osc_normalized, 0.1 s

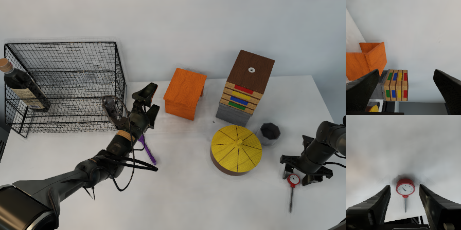R 217 -390 20, -23 10 -97, -39 -92 0, 55. L 417 51 214, 86 -50 -1, 1 -1 100, 99. Camera 25 15 792, 50 -3 -87, -5 -100 0

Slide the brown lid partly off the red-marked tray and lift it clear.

[0.011, 0.001, 0.067, -0.003, -0.024, 0.005, -0.08, 0.043, -0.045, 0.004, 0.016, 0.029, -0.009, -1.00]
